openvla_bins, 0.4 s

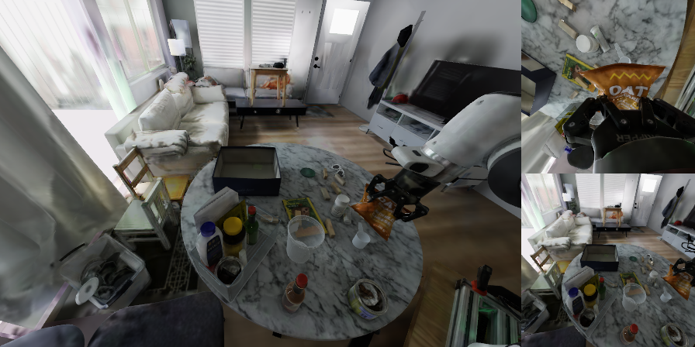R 348 114 513, -25 71 66, 58 65 -48, 57. Camera 601, 5 -78 -63

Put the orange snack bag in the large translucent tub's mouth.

86 126 119 116 169 167 166
